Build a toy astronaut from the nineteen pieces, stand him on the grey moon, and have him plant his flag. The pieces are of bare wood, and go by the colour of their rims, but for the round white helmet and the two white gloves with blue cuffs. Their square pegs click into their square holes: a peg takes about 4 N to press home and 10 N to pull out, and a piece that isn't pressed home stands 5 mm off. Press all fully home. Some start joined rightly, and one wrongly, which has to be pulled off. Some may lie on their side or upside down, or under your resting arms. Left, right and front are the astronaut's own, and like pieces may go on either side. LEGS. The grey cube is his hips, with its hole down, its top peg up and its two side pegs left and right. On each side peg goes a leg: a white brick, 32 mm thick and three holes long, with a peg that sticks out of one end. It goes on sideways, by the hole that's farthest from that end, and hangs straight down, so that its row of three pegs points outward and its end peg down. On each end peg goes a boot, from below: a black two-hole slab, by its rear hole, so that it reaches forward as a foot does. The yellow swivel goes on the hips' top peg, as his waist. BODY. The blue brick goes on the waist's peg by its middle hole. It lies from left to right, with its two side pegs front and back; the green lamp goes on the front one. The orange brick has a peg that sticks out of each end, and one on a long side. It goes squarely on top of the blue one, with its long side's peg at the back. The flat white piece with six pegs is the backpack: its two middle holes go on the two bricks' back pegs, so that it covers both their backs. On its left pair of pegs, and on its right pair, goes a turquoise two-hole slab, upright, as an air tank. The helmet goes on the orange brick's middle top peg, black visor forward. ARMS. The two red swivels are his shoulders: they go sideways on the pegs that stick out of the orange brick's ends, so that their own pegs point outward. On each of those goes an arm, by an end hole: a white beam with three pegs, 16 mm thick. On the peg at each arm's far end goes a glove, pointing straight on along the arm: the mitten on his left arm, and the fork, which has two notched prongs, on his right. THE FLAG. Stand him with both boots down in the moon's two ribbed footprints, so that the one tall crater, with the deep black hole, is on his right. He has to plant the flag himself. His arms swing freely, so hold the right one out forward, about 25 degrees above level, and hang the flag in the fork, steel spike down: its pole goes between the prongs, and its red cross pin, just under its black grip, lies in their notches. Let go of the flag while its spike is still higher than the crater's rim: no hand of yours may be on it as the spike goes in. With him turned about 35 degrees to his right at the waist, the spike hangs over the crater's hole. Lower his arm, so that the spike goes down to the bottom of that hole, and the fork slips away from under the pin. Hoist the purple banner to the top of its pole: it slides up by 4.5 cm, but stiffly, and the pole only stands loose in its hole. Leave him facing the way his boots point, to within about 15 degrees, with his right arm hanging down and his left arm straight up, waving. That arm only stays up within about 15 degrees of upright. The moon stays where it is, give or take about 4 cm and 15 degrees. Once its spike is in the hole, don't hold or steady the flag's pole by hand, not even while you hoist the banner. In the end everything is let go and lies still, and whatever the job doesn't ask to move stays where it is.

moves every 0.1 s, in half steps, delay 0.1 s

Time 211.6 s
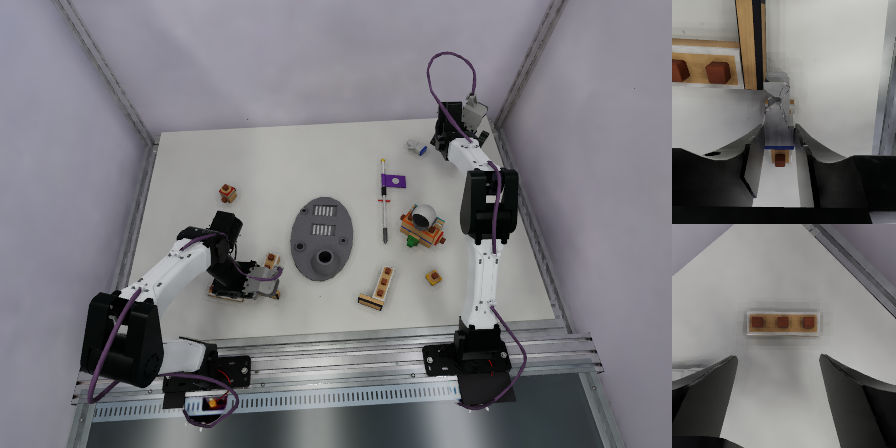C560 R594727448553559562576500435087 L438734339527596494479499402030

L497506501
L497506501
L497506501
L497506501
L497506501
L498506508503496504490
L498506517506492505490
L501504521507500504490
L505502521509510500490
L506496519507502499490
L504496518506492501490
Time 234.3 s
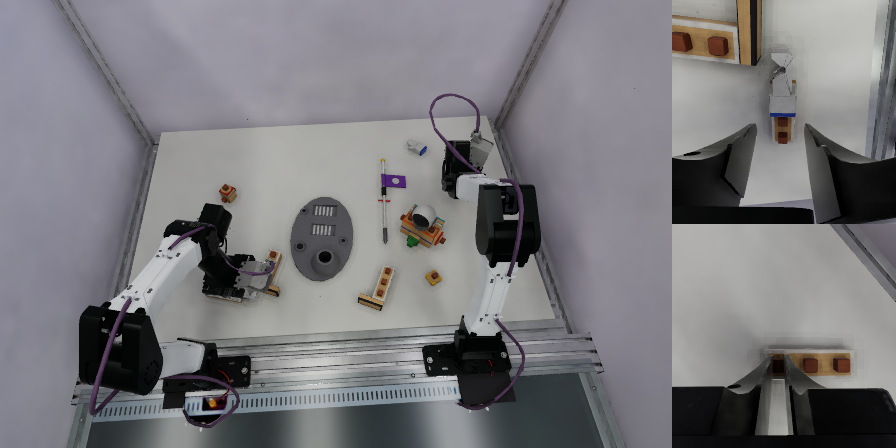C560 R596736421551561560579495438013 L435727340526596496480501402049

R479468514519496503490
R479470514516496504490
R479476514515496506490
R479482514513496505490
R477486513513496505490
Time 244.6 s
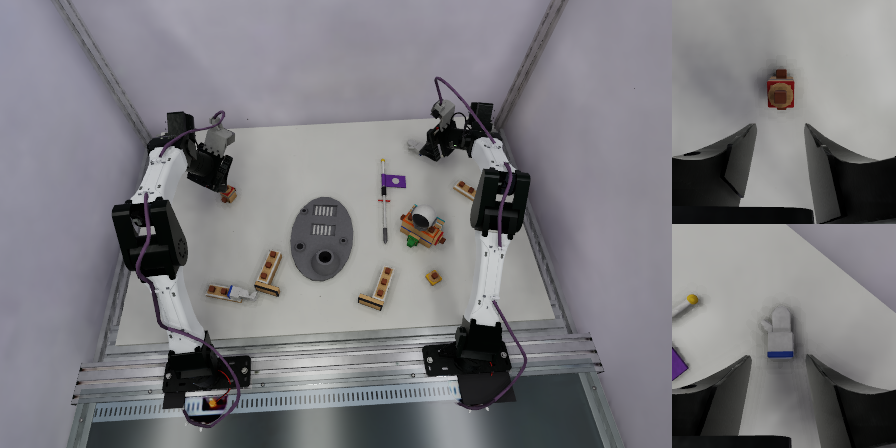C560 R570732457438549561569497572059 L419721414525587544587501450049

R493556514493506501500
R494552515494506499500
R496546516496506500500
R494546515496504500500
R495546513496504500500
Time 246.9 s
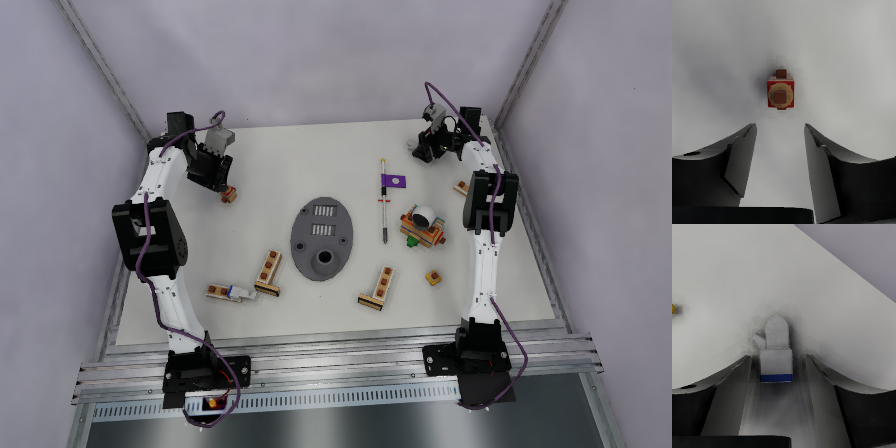C560 R567739461439550562570498571059 L419721414525587544587501450049

R500506496
R500506496496500500460
R500504496496500500460
R500504496496500500460
R502504496498500499472
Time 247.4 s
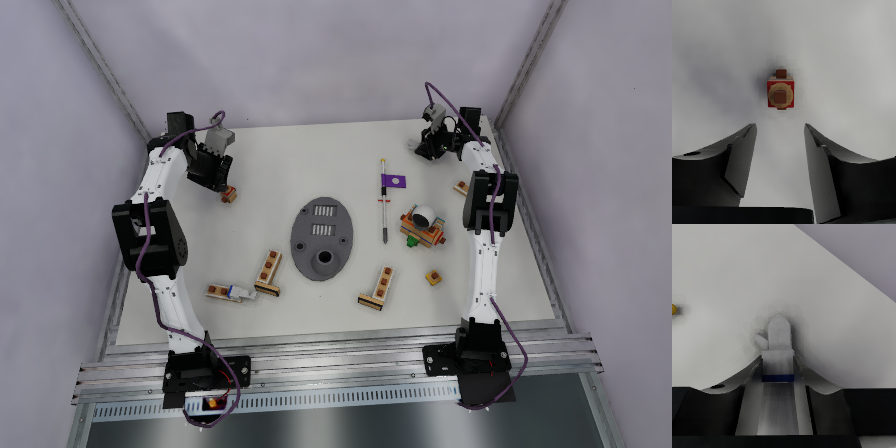C560 R567740461439549562570499571030 L419721414525587544587501450049

R502504496498500499472
R502504496498500499472
R502504496
R502504496
R502504496
R502504496
R502504496
R502504496
R502504496
R502504496
R502504496
R502504496
R502504496
R502504496
R501504498
R500488491493502501490 L498500499
R497470487491502500490 L497500496
R497446487496496498490
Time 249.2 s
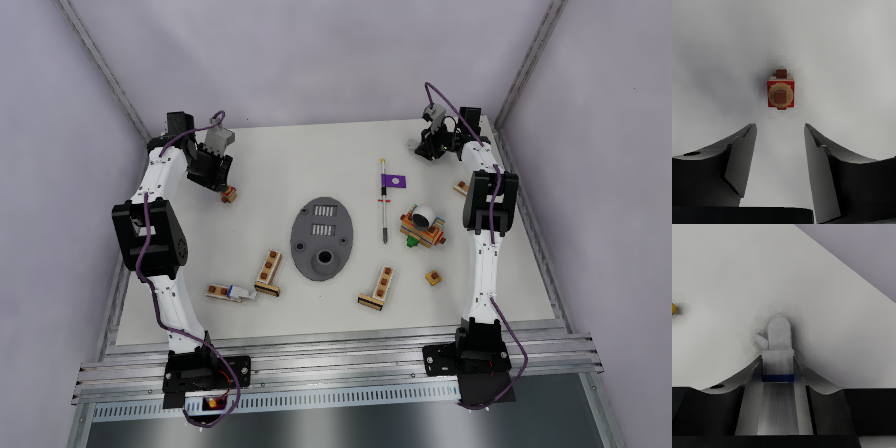C560 R567740461439550561570499571030 L419721413525587544587501450049

R497424487501490494490
R507428465502484492490
R515432445505478491490
R520434436508474493490
R520434427512470495490
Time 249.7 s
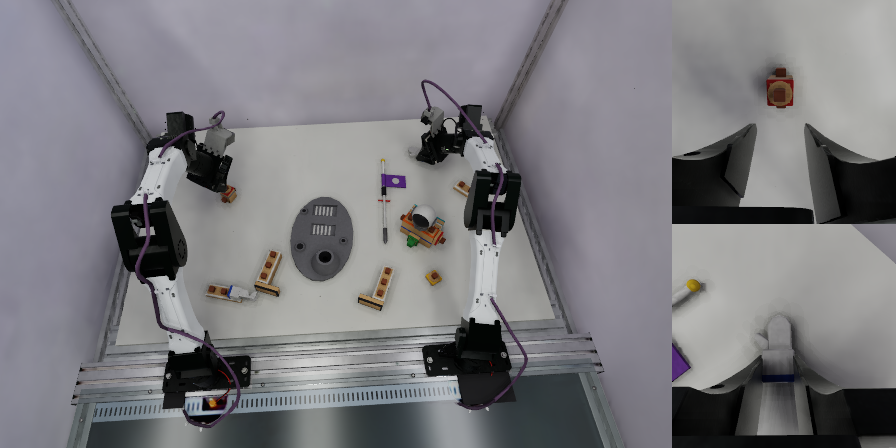C560 R567739454438557553566502575030 L419720413525587544587501450049

R522434428514470498490
R518436426516468499490
R510436424519466503490
R505436426521466507490
R501438424522466509490
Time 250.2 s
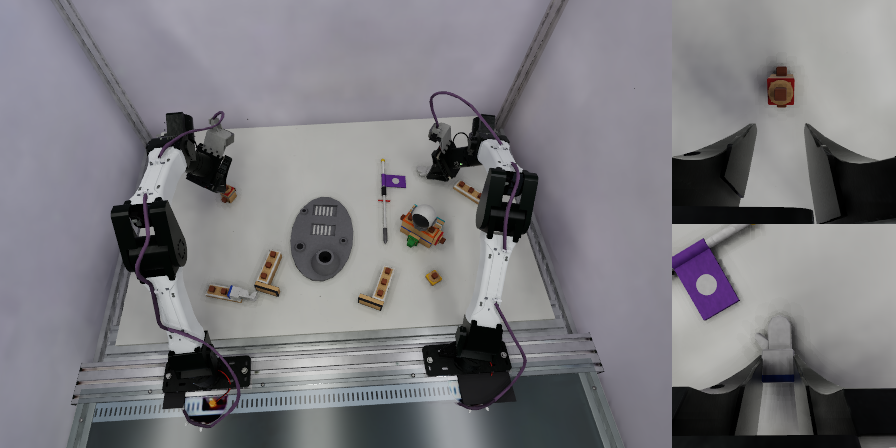C560 R572739434432563538552505585030 L418721413524587544587501450049

R498436456522474509490
R495438457525474513490
R494442454526472516490
R493442444527472518490
R498448443526476520490
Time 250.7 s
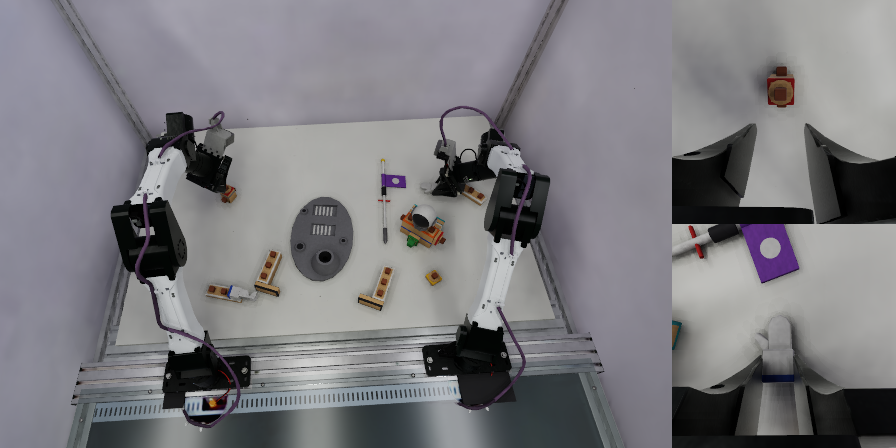C560 R573739419425560527537506593030 L418721413524587544587501450049

R500452453527482518490
R500456466527486518490
R497468487522492514490
R495478506520496510490
R494484512516498508490
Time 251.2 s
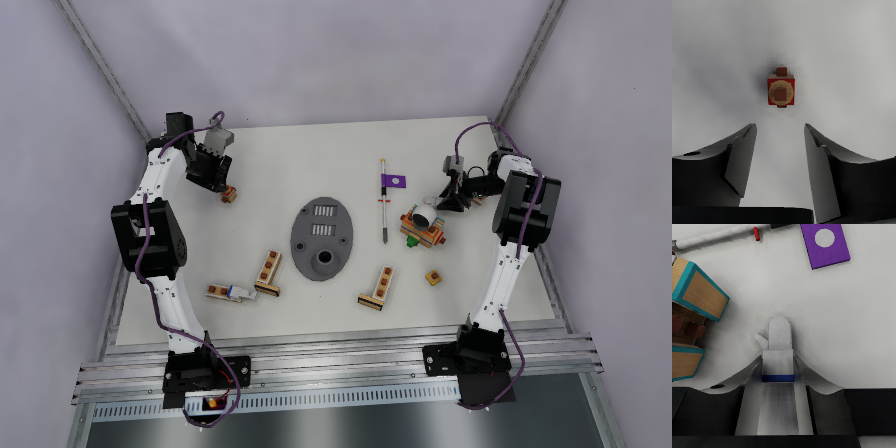C560 R574740408418553521528504596030 L418721413524587544587501450049

R493490514512500506490
R497492514512502504490
R499498515510502503490
R499504515508502502490
R499506515506502501490
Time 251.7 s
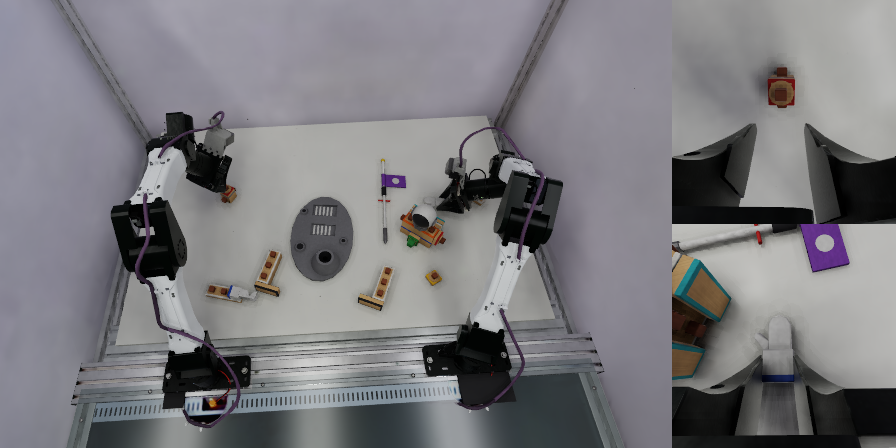C560 R574740407416550523527502596030 L418721413524587544587501450049

R497510514506502501490
R498516512
R498516512
R500514513
R500516513
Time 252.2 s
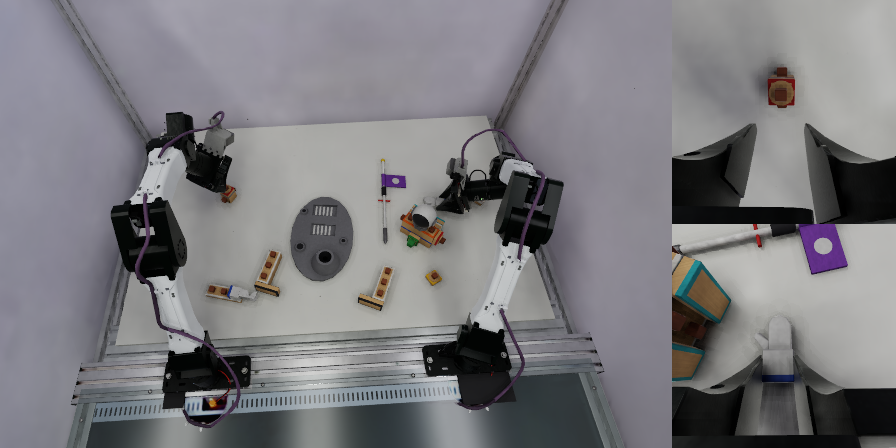C560 R574740407415548524528501596030 L418721413524587544587501450049

R500516513
R500516513
R500516513
R500516513
R500516513503500495490
R500516513
R500516513503500495490
R500514513
R499514511
R499514511
R499514511
R499514511
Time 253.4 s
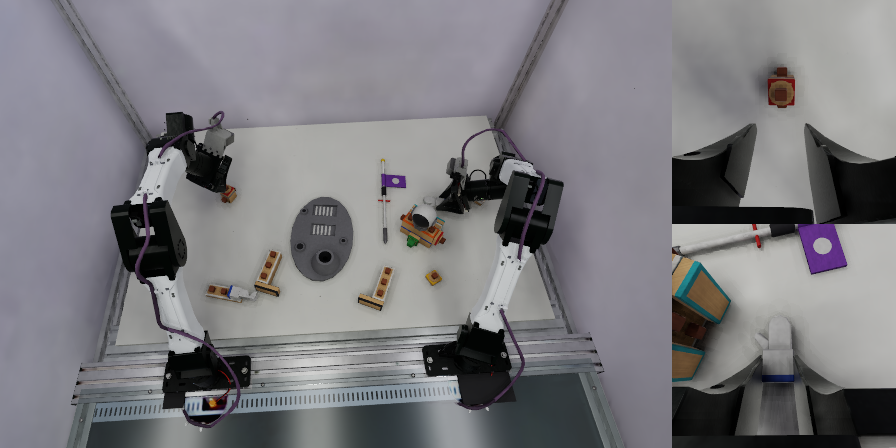C560 R574740407415548524529502596030 L418721413524587544587501450049

R496510495499498497521
R494506481496496500521
R515496479494498499520
R540486483
R560474488493504492500
R570464496489508487500
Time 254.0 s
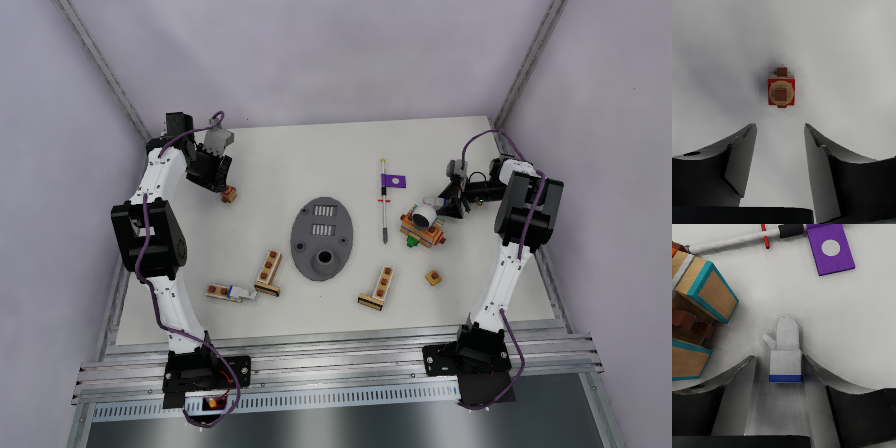C560 R574739405415548522526503596050 L418721413524587544587501450049

R556438513494512481500
R534412531500512478500
R513400536506510480500
R502370544511512479500
R496348547517514480500
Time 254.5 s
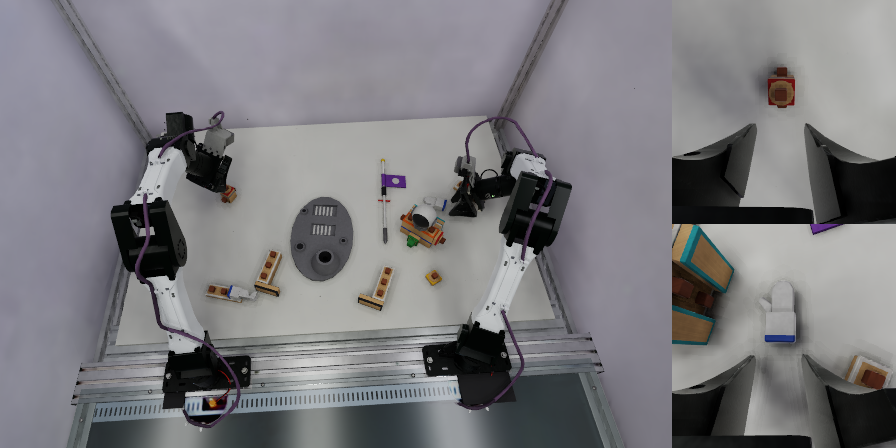C560 R583737404423560520532510594050 L418721413524587544587501450049

R497364541519512485500
R495362540519514485500
R498392530515512492500
R498382526512518490500
R493364521513524489500
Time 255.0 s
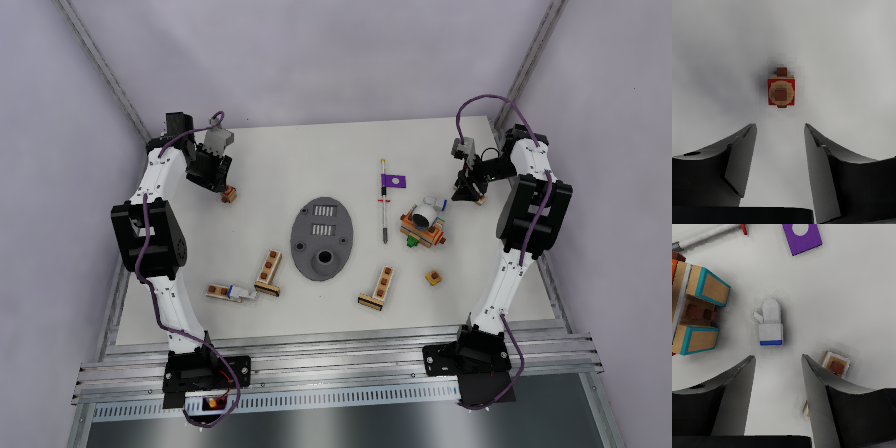C560 R582725408431568525538505592050 L418721413524587544587501450049

R493356521513524489500
R493346514513532489500
R495350506509536491500
R500378491497542496500
R504398484492546498500
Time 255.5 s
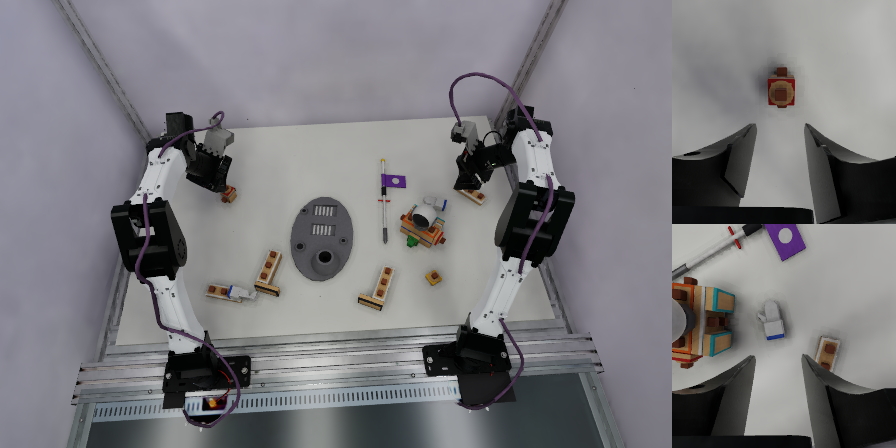C560 R582711407442575531553506585050 L418721413524587544587501450049

R506418480487546503500
R506428476487546504500
R506438471484546505500
R508446468484546505500
R509452464484546505500
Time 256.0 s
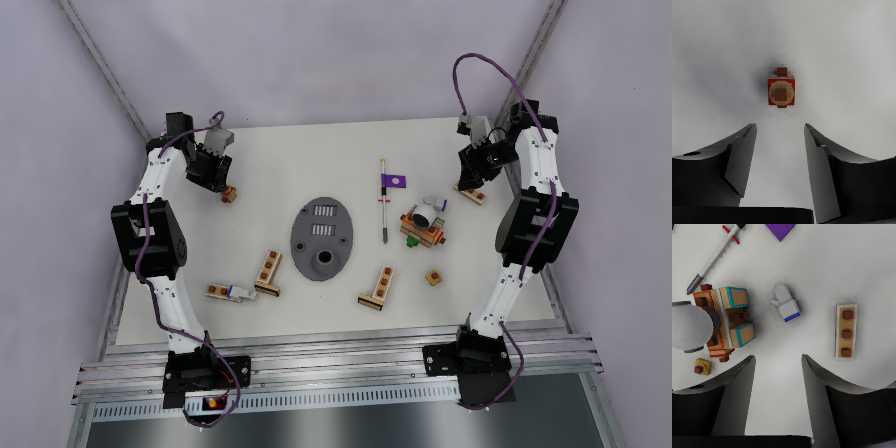C560 R584707401451582531573518566050 L418721413524587544587501450049

R509460462481546506500
R509464462481546506500
R510468463481546506500
R513472462480546508500
R515472463480546508500
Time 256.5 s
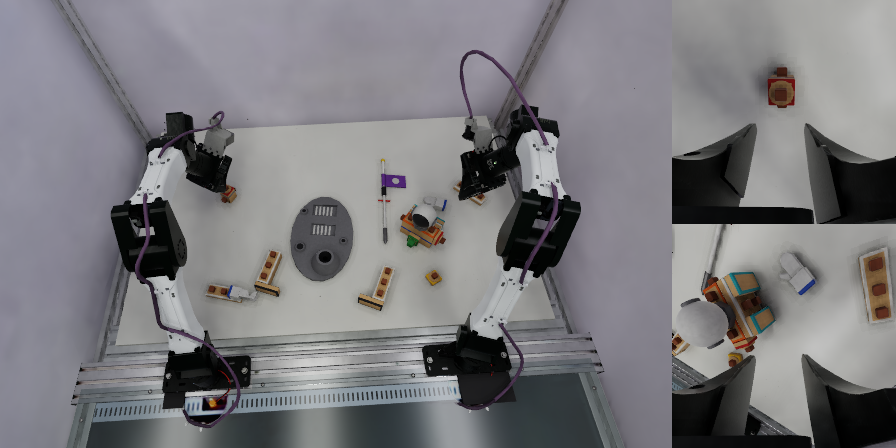C560 R584709393457587523586531541050 L418721413524587544587501450049

R514472464479546505500
R511472465482544504500
R506468476489536503500
R506468480492532503500
R506464485497530501500
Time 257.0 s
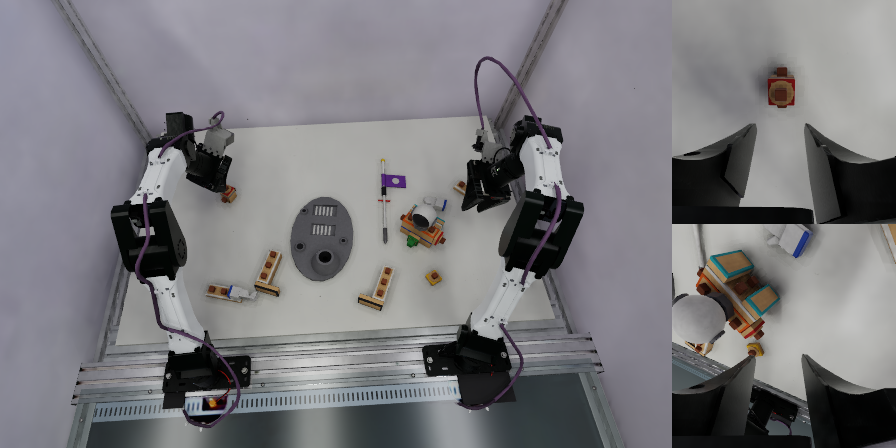C560 R586712386460591515591537515050 L418721413524587544587501450049

R506464488497528501500
R506464489500526500500
R505464494500526500500
R504466493498528499500
R503468490496530500500
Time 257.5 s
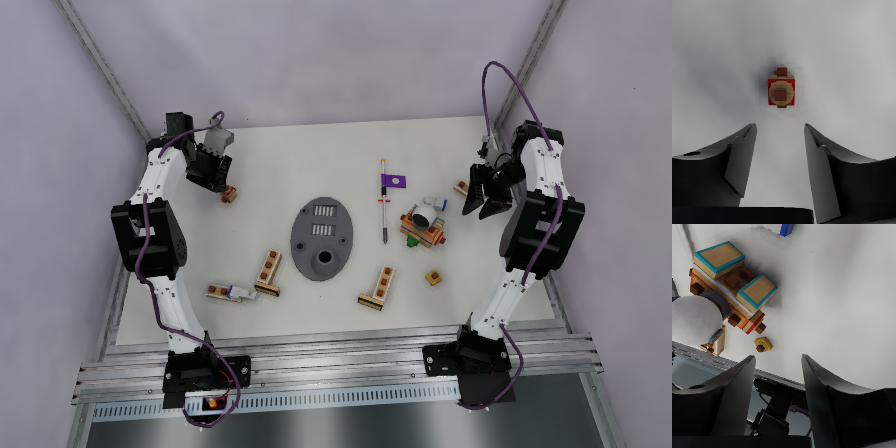C560 R587713382463592510593537497050 L418721413524587544587501450049

R503466495500526500500
R503464499504520500500
R503462504509514500500
R503462508513510500500
R503462508515508501500
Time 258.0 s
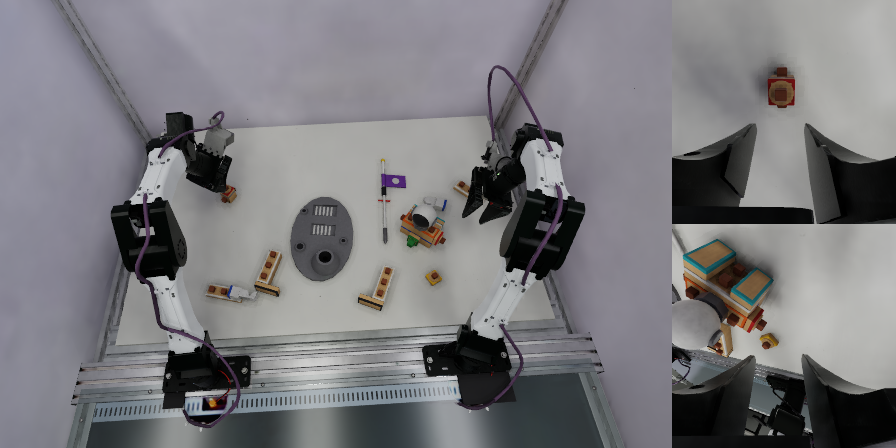C560 R587714379465593506592536485050 L418721413524587544587501450049

R503462508515506501500
R502464510515504501500
R499474511512502502500
R496486512507500504500
R496496512
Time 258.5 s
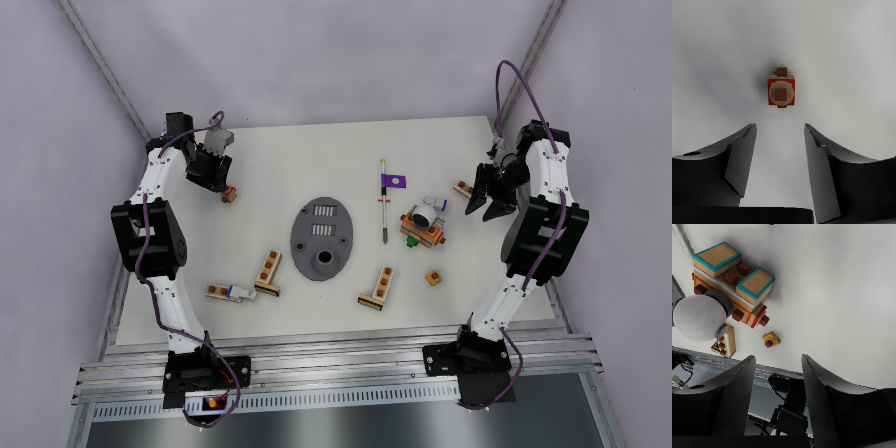C560 R588710379466593512592536484050 L418721413524587544587501450049

R497498510
R500498509
R501500507
R502502505
R502506501
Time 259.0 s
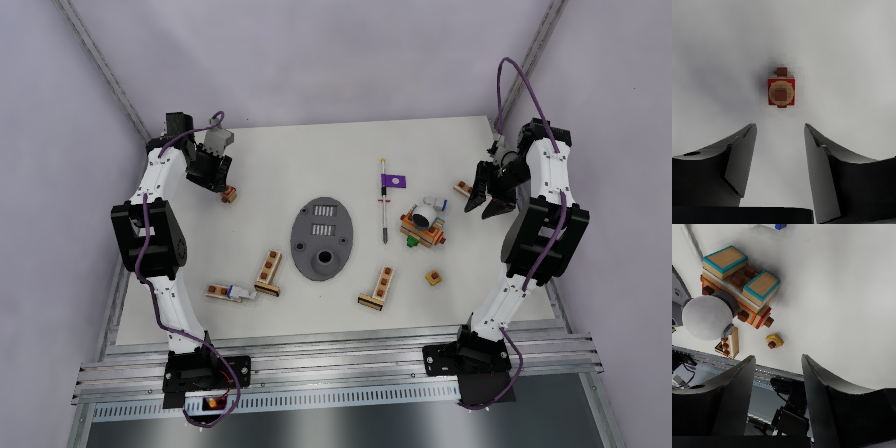C560 R587709380465593514592537485050 L418721413524587544587501450049

R500506500
R500508500
R501506498
R501506498
R501504498
hold
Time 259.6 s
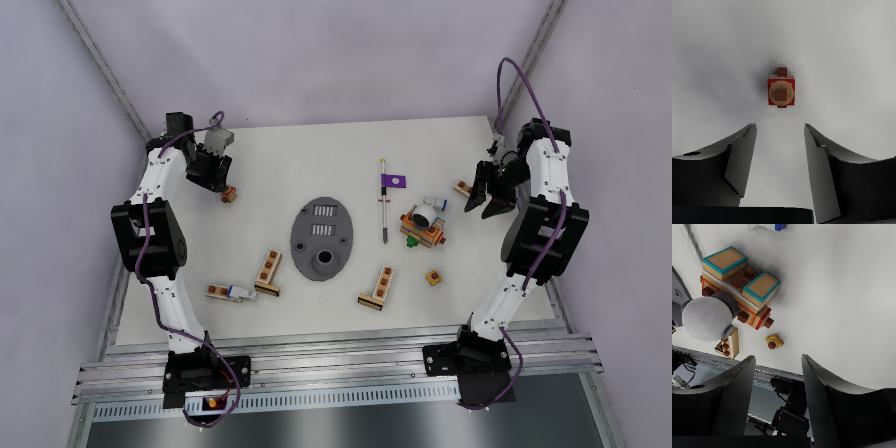C560 R587709380465593513591537484050 L418721413524587544587501450049

R502506492489512499500
R502512483480524499500
R501516476472536497500
R505518469465544493500
R503522468462548491500
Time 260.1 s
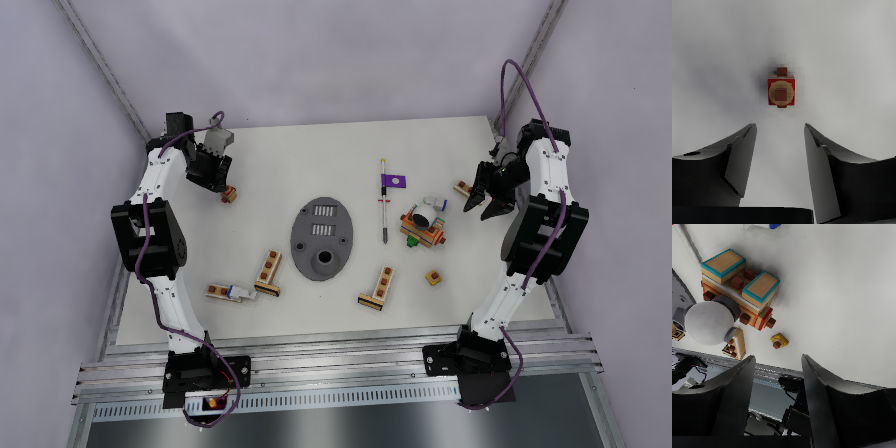C560 R587709380465593512589537474050 L418721413524587544587501450049

R500526469458550490500
R500530470458550490500
R497532471457550487500
R497530476460550486500
R496530478459552483500
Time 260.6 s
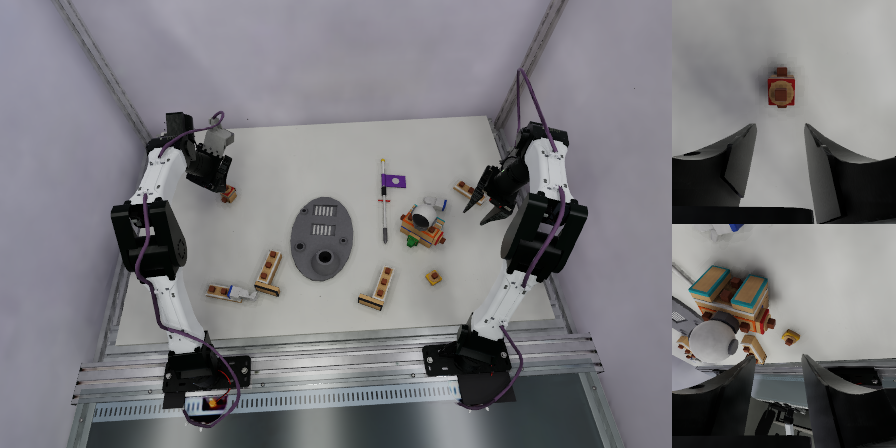C560 R587712378471596504579526444050 L418721413524587544587501450049

R490530488463550481500
R488530498465550477500
R486528506468550475500
R489524512474550473500
R494520520477552470500
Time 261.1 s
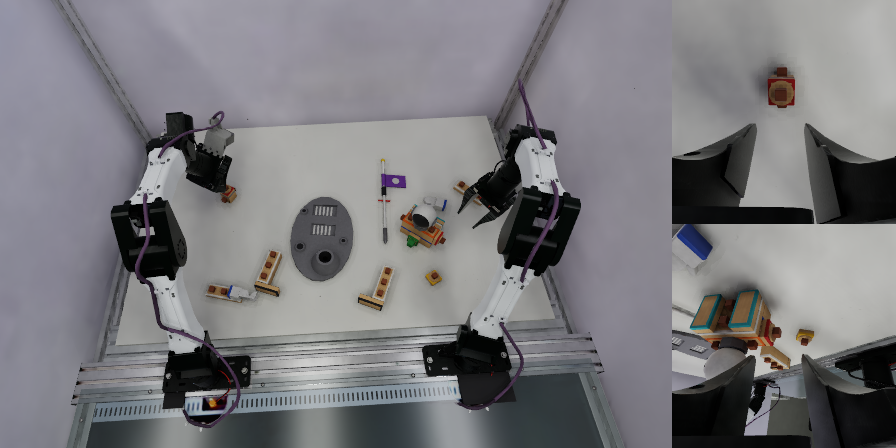C560 R585716379479597493560508420050 L418721413524587544587501450049

R497518523481552468500
R496520529483552467500
R491522534484552465500
R490522537489550465500
R490520542492548464500
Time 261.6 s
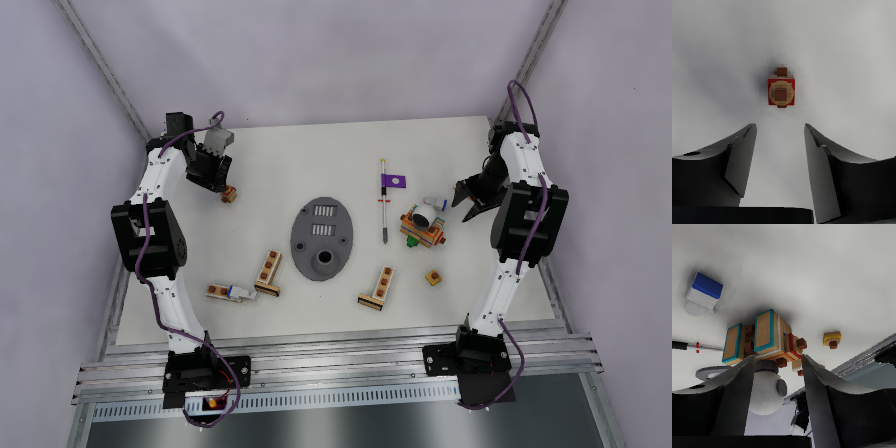C560 R582720386490599489535494406050 L418721413524587544587501450049

R491518538495546466500
R494518537498544465500
R496518534500542466500
R498516535501542467500
R499516538503542468500
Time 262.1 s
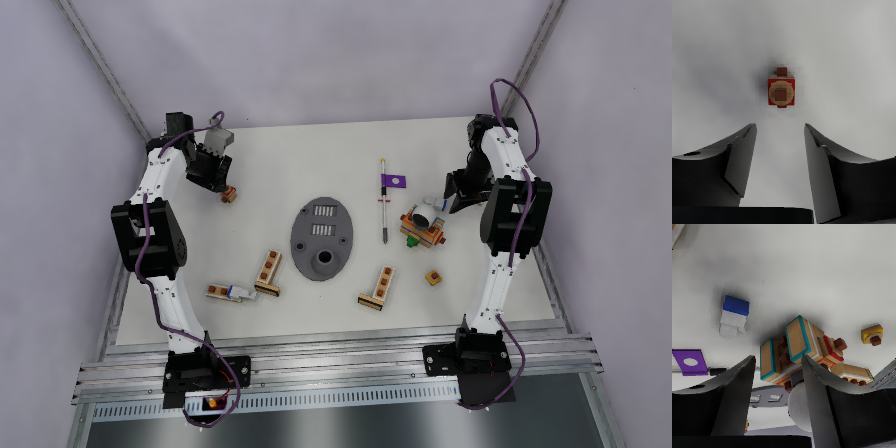C560 R578723394501599489509489401050 L418721413524587544587501450049

R500516538506542467500
R500516538506540467500
R500514536508538468500
R502510530508532471500
R501508523507526474500
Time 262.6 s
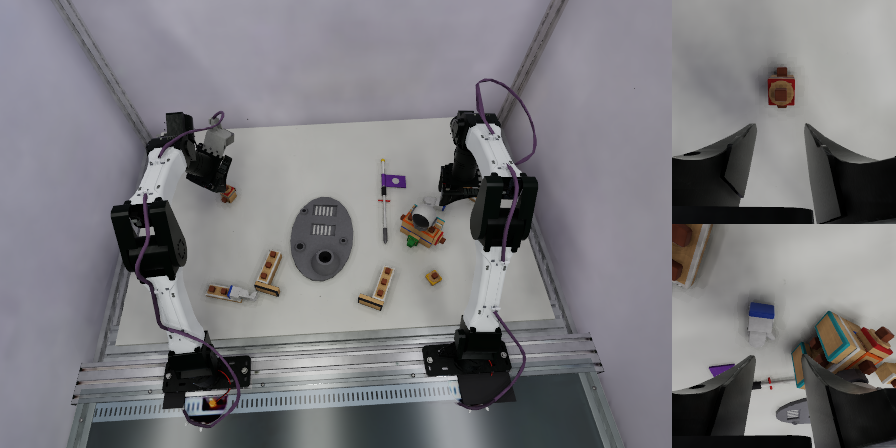C560 R575726402511599490485492401050 L418721413524587544587501450049

R503506520507520479500
R503506520506514480500
R502506514505510482500
R501506516505508482500
R499506515505508482500
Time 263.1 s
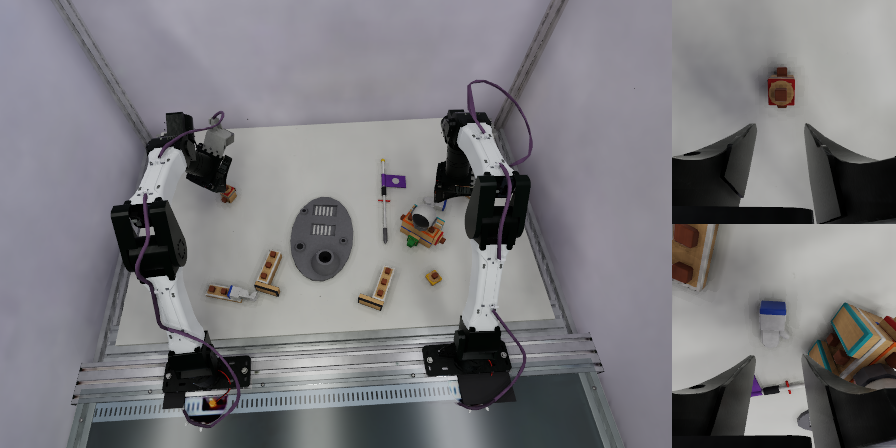C560 R573727405516598492474496403050 L418721413524587544587501450049

R503504513504506484500
R505502507501504485500
R510502503501502485500
R511500501500500487500
R509500496500498487500
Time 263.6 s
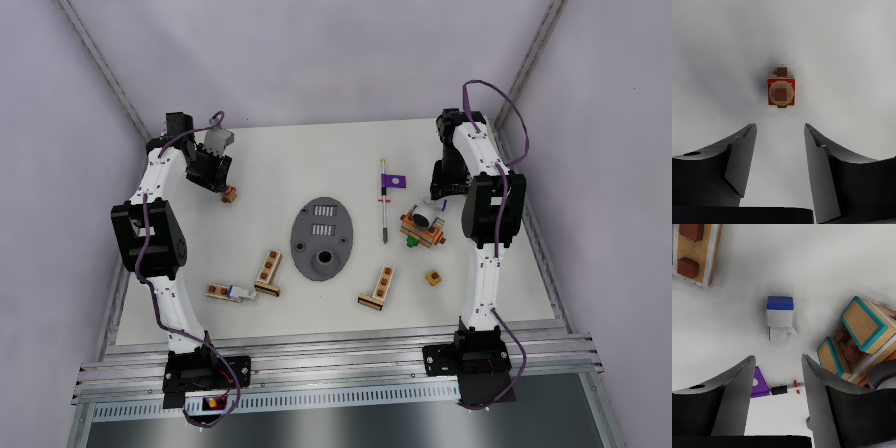C560 R572727407518598493471498404050 L418721413524587544587501450049

R509502496499498488500
R506502497499498488500
R505502496499500493500
R505502496
R505502496
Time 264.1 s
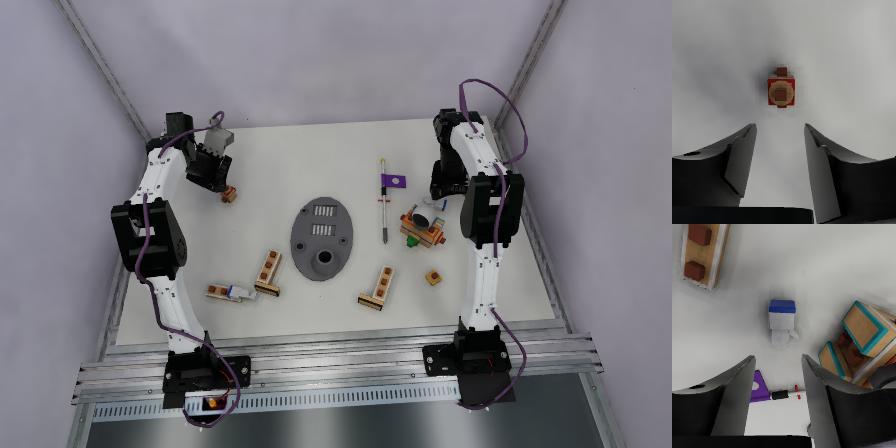C560 R573727408523597493471500404050 L418721413524587544587501450049

R503502495
R501502494
R500500496
hold
hold
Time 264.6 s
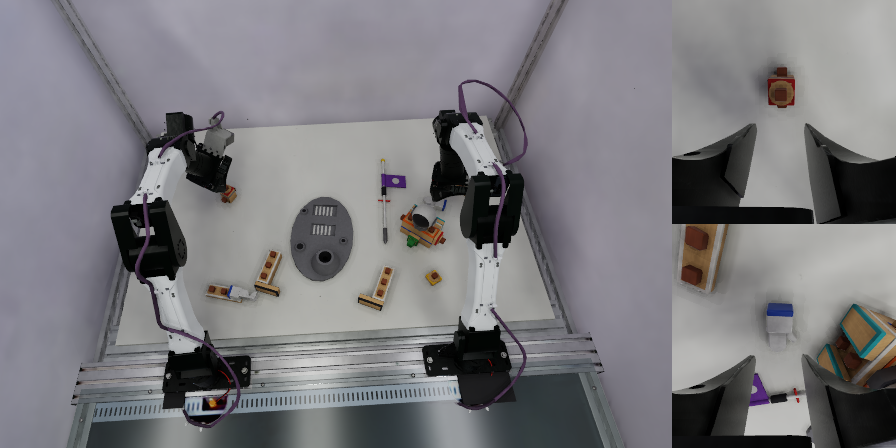C560 R573728407524597492471499404050 L418721413524587544587501450049

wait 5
R511510501503506499509
R521522504504512500509
R521534502504512500506
R521532507507510499500
R518522509507506499500
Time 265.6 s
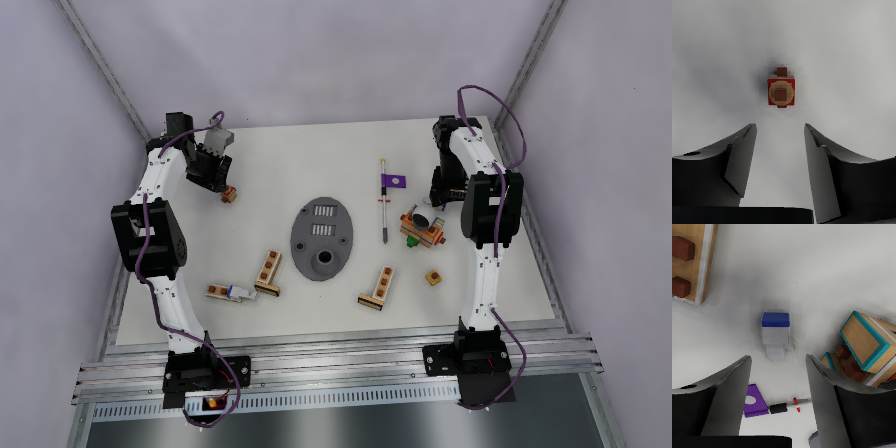C560 R575733406523597490468498405058 L418721413524587544587501450049

R513516509507504499500
R509510509507502499500
R510512503
R511510501
R512508504
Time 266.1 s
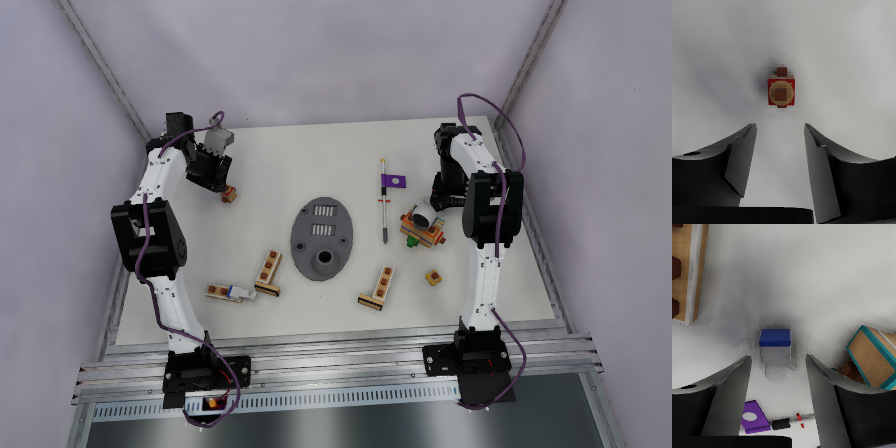C560 R576738405523597490467498406058 L418721413524587544587501450049

R512504504504502500500
R511502506
R509498505
R507496504
R505492503
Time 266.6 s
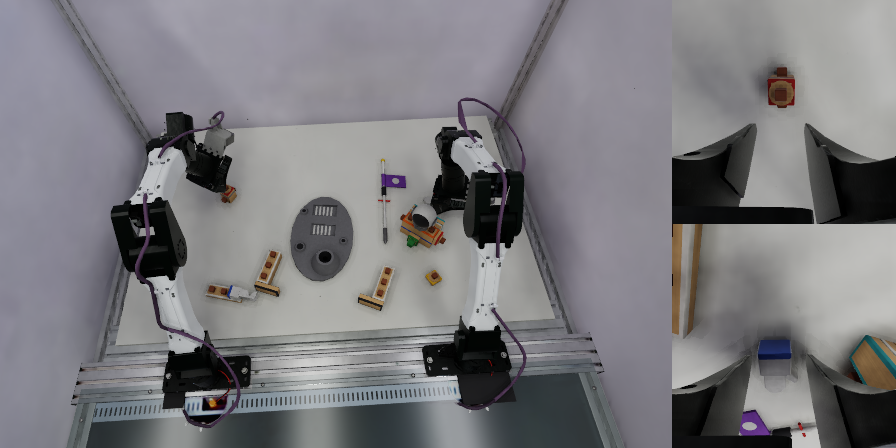C560 R577741405523597490466499406058 L418721413524587544587501450049

R505492503
R506492501
R504492502
R502492501
R499494502
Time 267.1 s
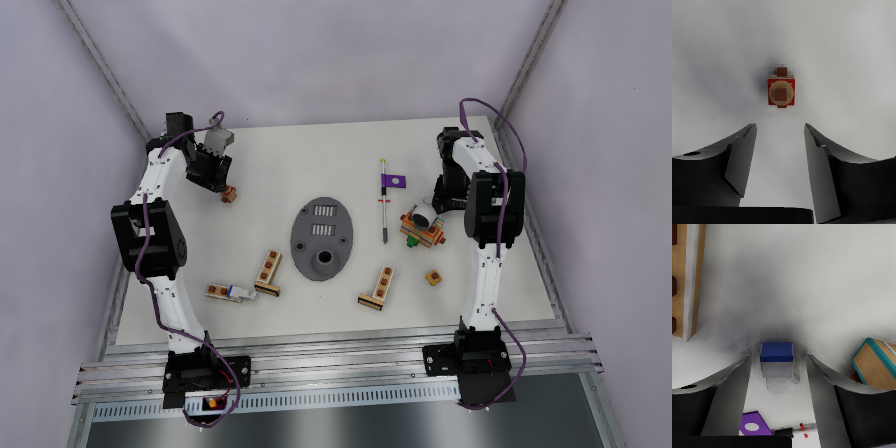C560 R578740405523597491465499406058 L418721413524587544587501450049

R497496501
hold
R498500499498498499460
R498502499498498499460
R498500499498498499460
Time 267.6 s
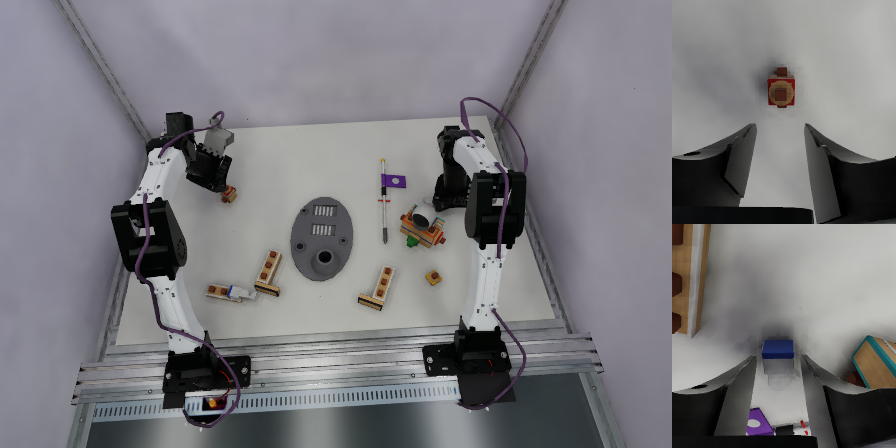C560 R578740405523597492465500406039 L418721413524587544587501450049

R498500499498498499472
R500500500498500499472
R503500499498500499472
hold
hold
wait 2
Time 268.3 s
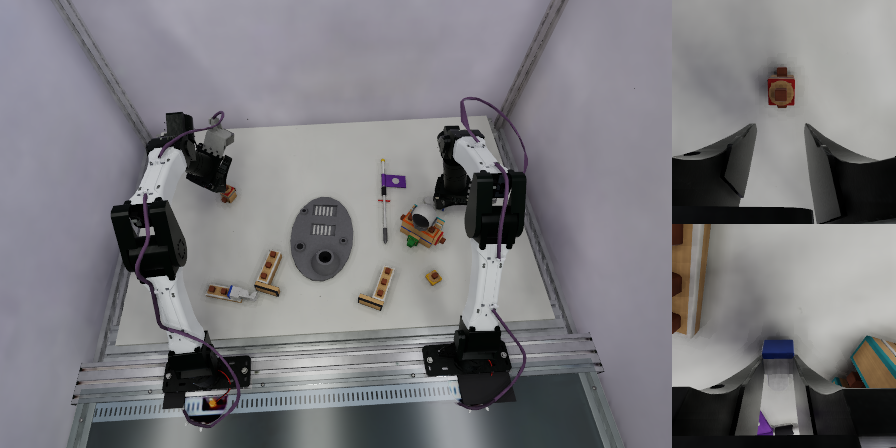C560 R578740405523597492465500406030 L418721413524587544587501450049

hold
hold
R501504503
R499504502
R500506500
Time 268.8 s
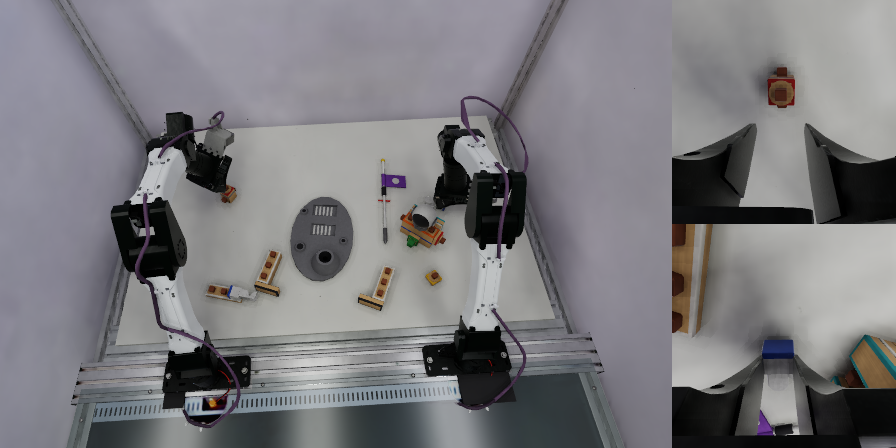C560 R578739405524597491465500406030 L418721413524587544587501450049

R500506500
R500506500
R500506500
R500506500
R499478493497498501490
R498450486495496502490
R497432489494488503490
R494426495495482504490
R496442491494468508490
R495462484490458511490
R496478478486452513490
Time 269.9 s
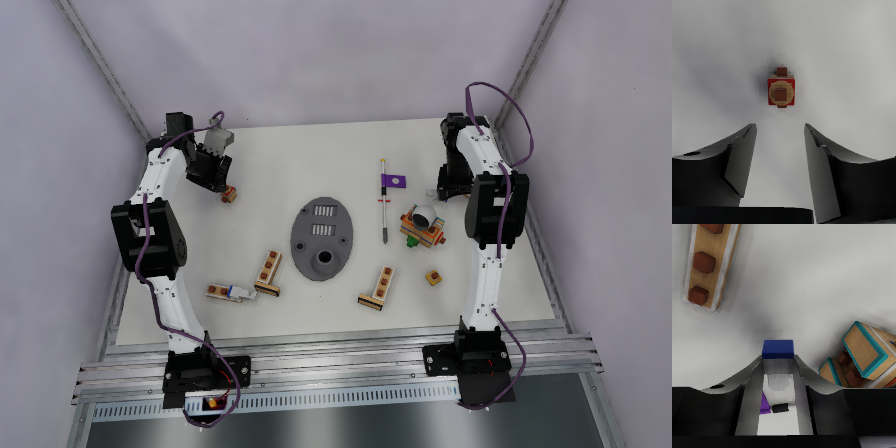C560 R578730406524597493475499403030 L418721413524587544587501450049

R498480481487450516490
R500480487491450518490
R498482490491448518490
R497488489491450518490
R496488491493450519490
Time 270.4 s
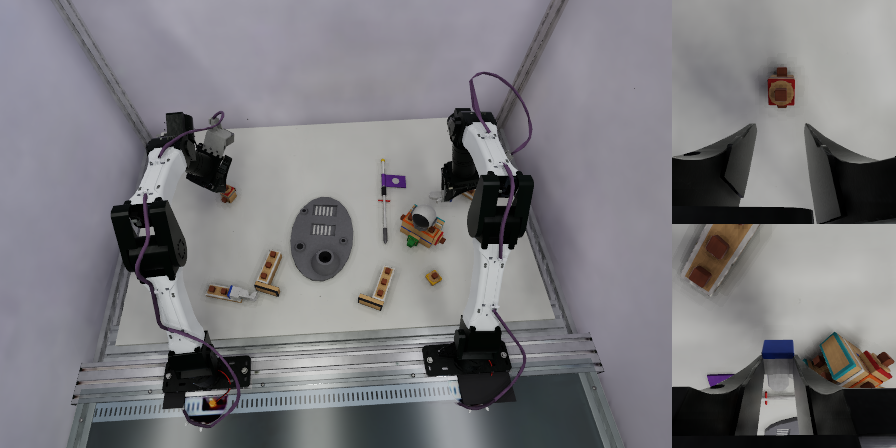C560 R579726404521598493503493400030 L418721413524587544587501450049

R496494491491452518490
R498496490491452518490
R499496493492454516490
R500494491494454517490
R500494491494454517490
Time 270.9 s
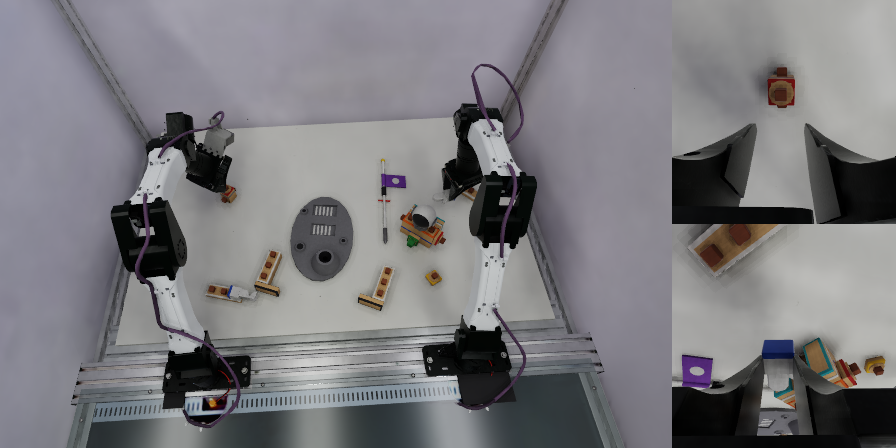C560 R580724403516599495531490405030 L418721413524587544587501450049

R502494492496454516490
R503494495496452516490
R503494495496452516490
R504492497498450517490
R505494498498450517490
